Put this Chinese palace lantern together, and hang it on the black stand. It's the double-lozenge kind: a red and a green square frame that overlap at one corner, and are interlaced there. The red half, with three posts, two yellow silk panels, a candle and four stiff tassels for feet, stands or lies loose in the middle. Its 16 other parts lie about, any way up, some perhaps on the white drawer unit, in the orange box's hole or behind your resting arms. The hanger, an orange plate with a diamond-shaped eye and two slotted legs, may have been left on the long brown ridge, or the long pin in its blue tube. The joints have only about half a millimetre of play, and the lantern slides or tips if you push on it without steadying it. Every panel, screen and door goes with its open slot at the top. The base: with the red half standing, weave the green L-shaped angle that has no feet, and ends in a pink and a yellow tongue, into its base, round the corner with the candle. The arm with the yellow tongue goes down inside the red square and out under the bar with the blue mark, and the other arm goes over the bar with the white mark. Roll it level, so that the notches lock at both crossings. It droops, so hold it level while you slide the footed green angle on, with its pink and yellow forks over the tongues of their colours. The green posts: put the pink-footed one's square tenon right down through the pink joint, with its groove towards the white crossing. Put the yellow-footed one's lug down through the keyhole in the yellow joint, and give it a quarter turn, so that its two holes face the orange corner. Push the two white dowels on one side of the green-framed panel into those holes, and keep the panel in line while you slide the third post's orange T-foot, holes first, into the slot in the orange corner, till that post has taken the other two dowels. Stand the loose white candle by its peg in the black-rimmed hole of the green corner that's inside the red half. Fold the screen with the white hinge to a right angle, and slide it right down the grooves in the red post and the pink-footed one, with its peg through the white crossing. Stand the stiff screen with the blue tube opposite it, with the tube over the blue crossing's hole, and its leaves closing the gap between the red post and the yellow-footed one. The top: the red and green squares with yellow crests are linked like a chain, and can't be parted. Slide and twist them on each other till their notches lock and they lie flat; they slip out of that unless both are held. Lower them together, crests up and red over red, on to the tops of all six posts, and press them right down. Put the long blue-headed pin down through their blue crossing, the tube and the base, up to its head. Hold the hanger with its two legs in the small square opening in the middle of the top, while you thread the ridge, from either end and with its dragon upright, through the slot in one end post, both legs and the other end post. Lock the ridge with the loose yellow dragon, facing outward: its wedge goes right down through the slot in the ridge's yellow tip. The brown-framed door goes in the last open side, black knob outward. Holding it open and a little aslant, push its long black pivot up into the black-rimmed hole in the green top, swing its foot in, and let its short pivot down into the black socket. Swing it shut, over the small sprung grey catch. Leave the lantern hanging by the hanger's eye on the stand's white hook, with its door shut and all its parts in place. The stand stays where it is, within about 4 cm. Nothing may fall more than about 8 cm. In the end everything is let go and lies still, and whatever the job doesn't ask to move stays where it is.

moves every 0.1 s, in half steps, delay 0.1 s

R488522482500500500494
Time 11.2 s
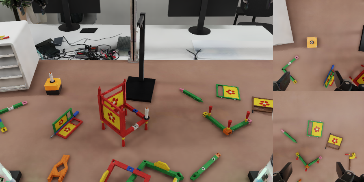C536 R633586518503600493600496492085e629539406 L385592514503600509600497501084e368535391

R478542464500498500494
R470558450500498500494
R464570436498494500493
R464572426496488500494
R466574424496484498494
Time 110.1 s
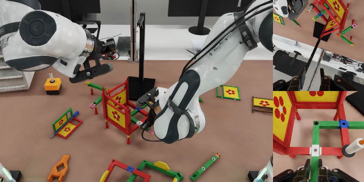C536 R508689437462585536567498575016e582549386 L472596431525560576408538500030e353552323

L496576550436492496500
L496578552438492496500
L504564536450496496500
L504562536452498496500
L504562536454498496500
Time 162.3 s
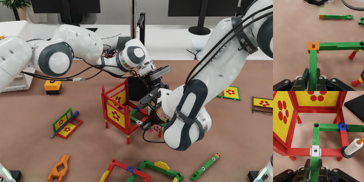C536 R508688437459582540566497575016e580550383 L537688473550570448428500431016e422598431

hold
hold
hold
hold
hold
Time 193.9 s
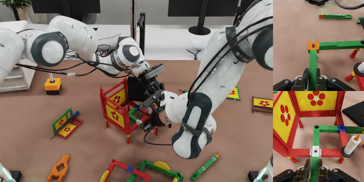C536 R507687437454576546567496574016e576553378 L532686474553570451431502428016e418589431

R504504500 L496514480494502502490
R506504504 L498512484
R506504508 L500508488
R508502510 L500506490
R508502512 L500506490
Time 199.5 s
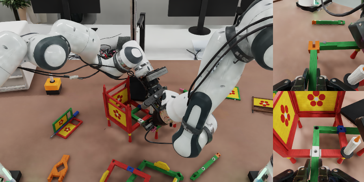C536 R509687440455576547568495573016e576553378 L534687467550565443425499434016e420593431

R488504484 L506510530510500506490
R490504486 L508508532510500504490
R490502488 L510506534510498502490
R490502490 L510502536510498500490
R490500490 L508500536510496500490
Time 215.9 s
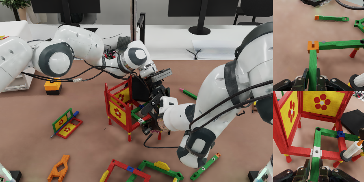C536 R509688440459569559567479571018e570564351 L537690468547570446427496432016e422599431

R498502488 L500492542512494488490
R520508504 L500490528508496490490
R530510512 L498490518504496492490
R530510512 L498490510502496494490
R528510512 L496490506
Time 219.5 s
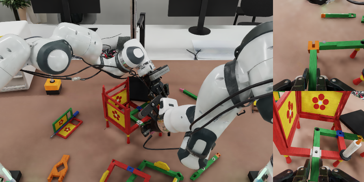C536 R508688438457569558566481572018e570563352 L538689474552570451429504430016e421596431

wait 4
R500502500 L498500498
R500504500502500498490 L496502498
R500504500 L494504496502498500490
R500506500504500496490 L492504496
R500506498504500496490e498518470 L490506494
R498506498506500496490 L488508494
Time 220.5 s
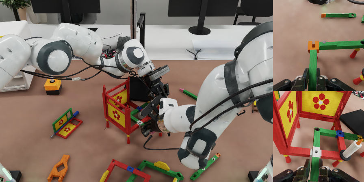C536 R508688438458569558566480572018e570563351 L538689474552570451429504430016e422597431

R496504498506500498490 L488506494
R496504498506500498490 L490504496
R496506500 L492502496
R496506500 L492500498
R496506500 L492500498
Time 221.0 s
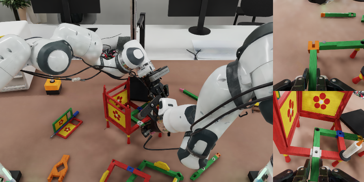C536 R508688437459570558565478572018e570564350 L537690474552570451429503429016e422596431

R496506502 L490500494
R496504502 L490500490
R494500504 L488502488
R494498504 L490504490
R494498504 L494504496
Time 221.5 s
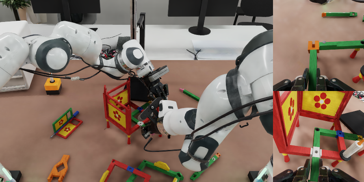C536 R509689437459569560565476572017e570566346 L537689474553570453430505429016e421594430

R494498504 L496504500
R494498504
R494498504 L500500504
R496500502 L502500504
hold
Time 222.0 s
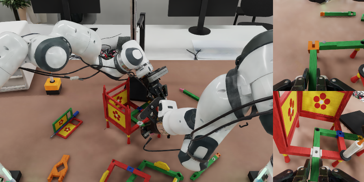C536 R508689437459568560566477572017e570566346 L536690473552571452430504429016e421593430

L504500500
L504500500
L504500500
L504500500
hold
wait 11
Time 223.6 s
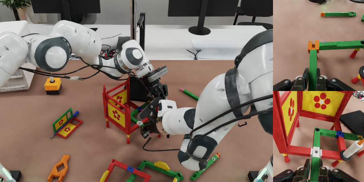C536 R508689438459569560566477572017e569567347 L536689474553570452430505429016e421593430

hold
hold
R500498500500500500514 L500500500500500502514
hold
hold
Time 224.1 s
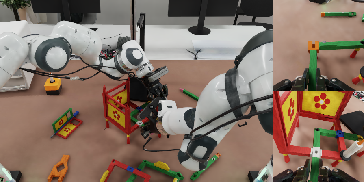C536 R508689438459569560566477572020e569567347 L536690474553570452430505429020e421594430

R500498500500500500496 L498500498500500502494
R502500500500500500489 L498502498500500502488
R502500500500500500489 L498502498500498502489
hold
hold
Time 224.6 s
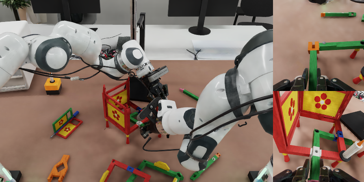C536 R508689437459569560565477572020e569567347 L537689474553570452430505429017e421594430

hold
hold
hold
hold
hold
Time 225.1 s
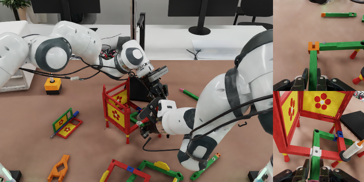C536 R508689437459569560565477572020e569567347 L537689473553570452430504429017e421594430

hold
hold
hold
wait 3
L498496500
L498496500
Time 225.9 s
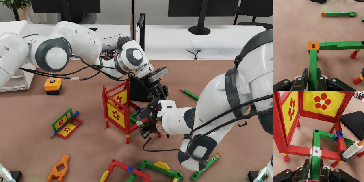C536 R508689437459569560565477572020e570566348 L537690474553570453430504428017e421594430

R504500500492502500500 L498496500
R504498500484502500500 L496498500
R504498498476504500500
R504496498470506500500
R506496496466508500500
R506496492466508500500
R508496488466508500500
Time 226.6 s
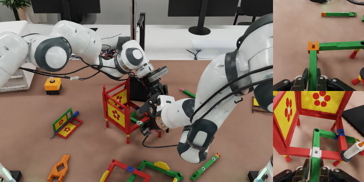C536 R507689439459575552565484574020e572560357 L536690473553571453430504428017e421593430

R508498486466508500500
R508500486466508498500
R508500486466506498500
R508500488468506498500
R506500490468508498500
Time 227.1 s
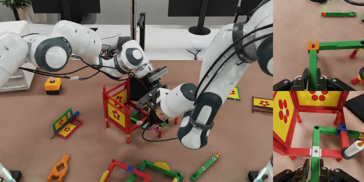C536 R508688438460583539567497574020e579551373 L536690474553571453430504428017e421593430

R506500490468508496500
R504500492470508496500
R502500496470508496500
R500502498470510496500
R500506500478510496500
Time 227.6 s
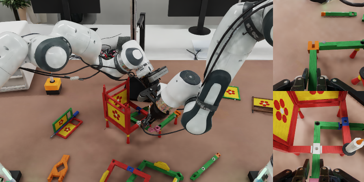C536 R509687437460589524567510573020e588545388 L536690474553571453430504428017e421593430

R500508502486508494500
R500512496492506494500
R498518486494506494500
R500518486494506494500
R500518490494506494500
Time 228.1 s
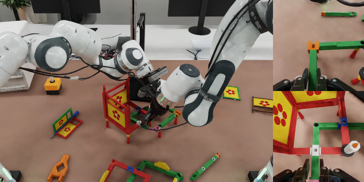C536 R509686438460590520568515572020e593544395 L536690474553571453430504428017e421593430

R500516492496506494500
R498512496496504496500
R496510500
R496508502
R498506502
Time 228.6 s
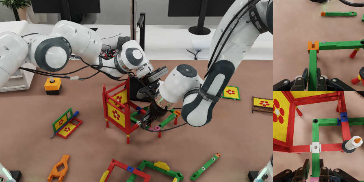C536 R509687436463591519571514569020e593544394 L536690474553571453430504428017e421593430

R498506502
R498506502
R498504502
hold
hold
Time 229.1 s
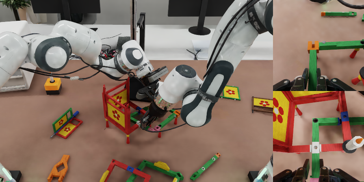C536 R509688436464591518571514569020e593544395 L536690474553571453430504428017e421593430

hold
hold
R500498500502500500480
R500498500502500500480
R500498500502500500481
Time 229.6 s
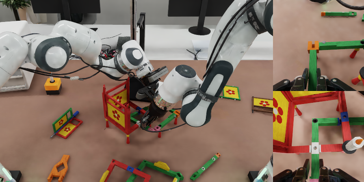C536 R509688437464591518571514569018e592545395 L536690474553571453430504428017e421593430

R500498500500500502484
R500498500500500502484
R500498500500500502484
hold
hold
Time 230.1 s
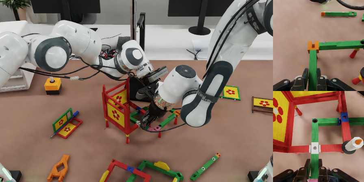C536 R508688437463591518570514570016e592545395 L536690474553571453430504428017e421593430

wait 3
R504500500
R504500498
R504500498
R504500498
R504500498
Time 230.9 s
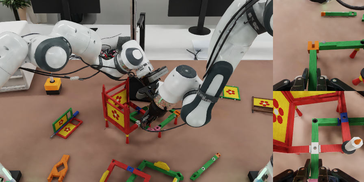C536 R508688437462591519570515569016e592545395 L536690474553571453430504428017e421593430

R504500498
R504500498
R504500498
R504500498
R504500498
R504500498
R504500498
R504500498502500498490
R504500498504500498490
R502500500506500498490
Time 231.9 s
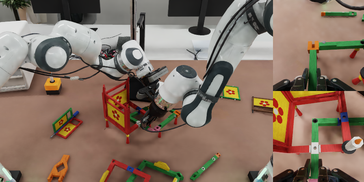C536 R508688437463591519570515569016e592545395 L536690474553571453430504428017e421593430

R500500498508500498490
R500500498508500498490
R498500500508500500490
R496500502508498500490
R494500504508498500490
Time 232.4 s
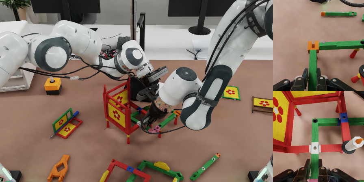C536 R509688436464591522571511569016e590545390 L536690474553571453430504428017e421593430

R492502506510498500490
R490502506510498502490
R490504504510498502490
R490506506510498500490
R490506506510498500490
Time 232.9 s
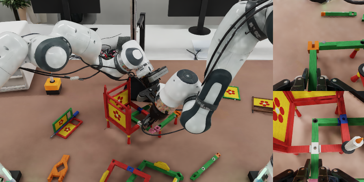C536 R510688436464590525571508570016e588545385 L536690474553571453430504428017e421593430

R490504506510500500490
R490504506510500500490
R490504506510498500490
R490504508510498500490
R490504508510498500490
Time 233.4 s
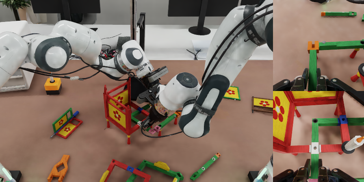C536 R510689436465589529571505570016e586546381 L536690474553571453430504428017e421593430

R490502508510498500490
R490502508510498500490
R490502506510498500490
R490500506510500500490
R492500504508500500490
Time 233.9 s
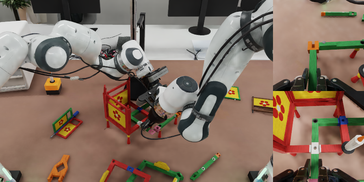C536 R509689436465588533571501571016e583547376 L536690474553571453430504428017e421593430

R492498504
R494498504
R494496504
R494496504
R494496504
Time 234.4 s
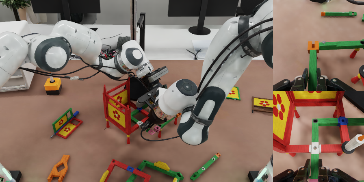C536 R509690436465587536571499571016e581549373 L536690474553571453430504428017e421593430

R494496504
R494496502
R494496502
R496498500
hold
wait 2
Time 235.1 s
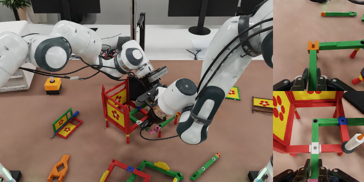C536 R508689437465586536571499571016e581549373 L536690474553571453430504428017e421593430

hold
R500502498498500500490 L498498498
R500504498496500500490 L496498498
R500504500 L494500496
R500504500 L492500496500502500500
L488500494
L486500492
L486500494
L486500494
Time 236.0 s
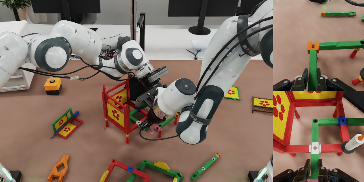C536 R508690437465587535571500570016e581549374 L536690473553570453430505429017e421593430

R502498496 L486500494
R502498496 L488498494
R504498494 L488498492
R502498494 L488498492
R502498494 L490496494
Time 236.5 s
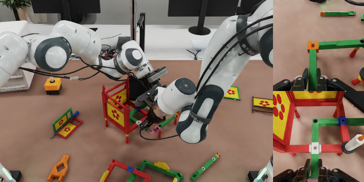C536 R508690437465587535571500571016e581549375 L536690473553570452430504429017e421593430

R504498494 L492492496
R504498494 L496492498
R504498496 L500494498
R504500496
R504500496
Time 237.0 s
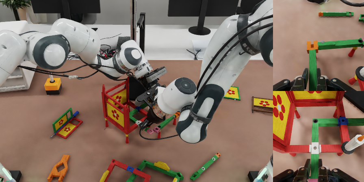C536 R508689437465587535571501571016e581549375 L534689472552570452429504429017e420591430

R504502498 L504502502
R504502498 L504504502
R504502498 L504504502
R504502498 L504504504
R504502498 L504502504
R504502498 L504502502
L502502502
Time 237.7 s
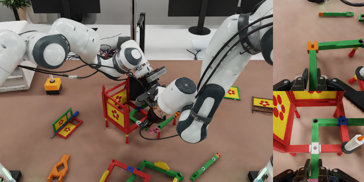C536 R508689437465587534571501571016e581548375 L534689472552571452430504429017e420591430

L502502502
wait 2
L502502502500502500500
hold
L502502502500504500500
hold
R500500500502500502490 L502502502500506500500
R498498500 L502500502500508500500
R498498502 L500500502500506502500
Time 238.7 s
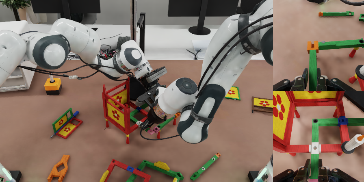C536 R509689436465587534571501571016e581548375 L534690472552570452429505430017e420591430

hold
R496498504 L496504504
R496498504 L494504502
R496498504 L494502502
R496500504 L496502500
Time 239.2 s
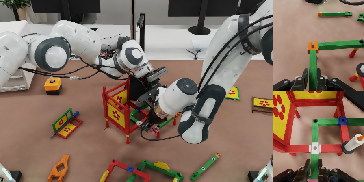C536 R509689436464587534571501571016e581548375 L535690473551570450427505432017e420593431

R498500504
R498500504
R498500504
R498500504
R498502504
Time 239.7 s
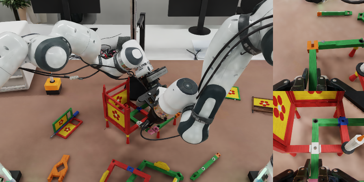C536 R509689436464587535571501571016e581548375 L535690473551571451427504431017e421593431

R498502504
R498502504
R498502504504500500490 L498500496
R498502504 L496500496
R498504502 L496500494
R500504502 L494500492
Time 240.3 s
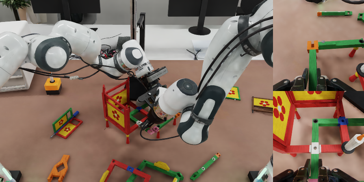C536 R508689436464586536571501570016e581549374 L535690473551571451427504431017e421593431

L494500494
L494500494
L492500494
L492500494
L492500494
L494498496
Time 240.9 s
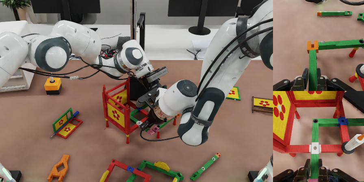C536 R508690436464586536571500570016e580549373 L535690472550571450427504431017e421593431

L494498496
L496496498
L498496500
hold
hold
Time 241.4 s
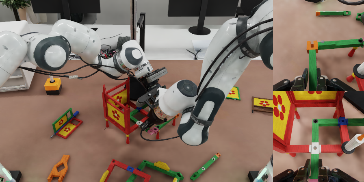C536 R508690437464586536571500571016e580549373 L534690472550571450427503432017e420592430

hold
hold
hold
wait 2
L502500498
L500500496
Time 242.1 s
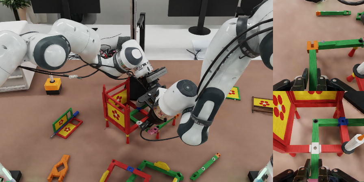C536 R508690437464586536571500571016e580549373 L534690472550571451427504431017e420591430

L498500494500502498500
L496498492
L494496490
L494496490
L492496488
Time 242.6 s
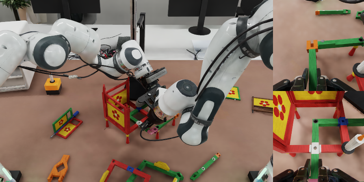C536 R508690437464586536571500571016e580549373 L533690472550572451427505432017e420591430

L492496486
L492496486
L494496486
L496496488
L496496488
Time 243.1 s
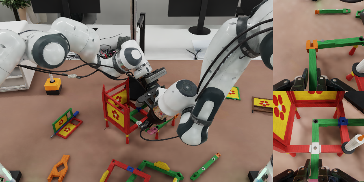C536 R508690436464586536571500571016e580549373 L533690471550572452427505432017e420590430

L498496488
L498496490
L500496494
L500496496
L500496498
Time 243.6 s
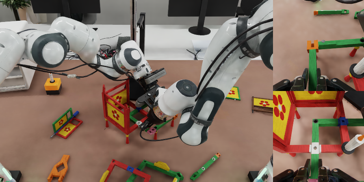C536 R508690436464586536571500571016e580549373 L532690470550572451427504432017e420589430

L500496500
L500496502
L500496502
L502496502
L502496500
hold
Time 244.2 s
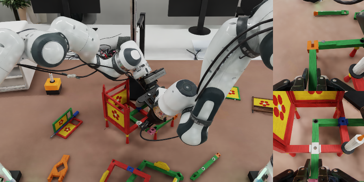C536 R508690437464586536571500571016e580549373 L532690470550571451427504432017e419589430

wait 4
L500500500
L498500500
L496500498
L494500496
L492500496
L490500494
L488500492
L486500492
L486502492
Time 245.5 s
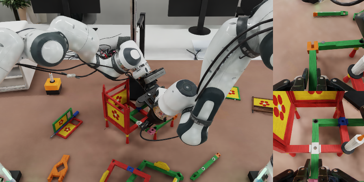C536 R508690437464586536571500571016e580549373 L531689469550571450426504432017e419588430

L488502492
L488502492
L488504492
L490504494
L492504496
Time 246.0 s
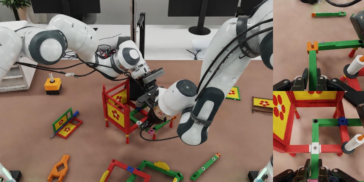C536 R508690437464586536571500571016e580549373 L530689468550570449426504433017e418586430

L494506498
L496506498
L496506498
L496504500
hold
